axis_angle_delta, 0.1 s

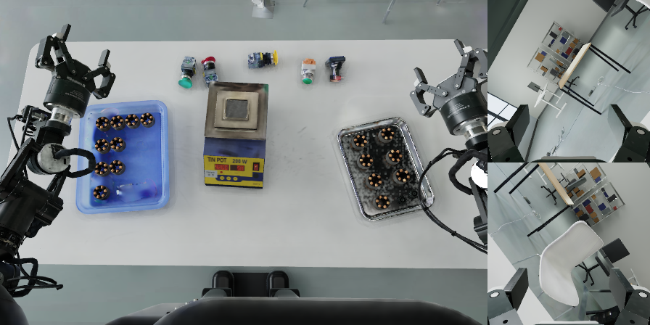R 550 -362 216, 97 18 -15, 23 -57 79, 82. L 580 349 228, 99 -14 -1, -9 -56 -83, 85. Camera 135 1 859, 28 3 -96, 2 -100 -3

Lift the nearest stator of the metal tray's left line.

right position: -1.2 2.3 -0.7; rotation: -0.76 0.50 0.41 9.9; gripper: 7.5
left position: -1.9 -2.5 0.7; rotation: -0.18 0.20 -0.96 5.2; gripper: 7.6
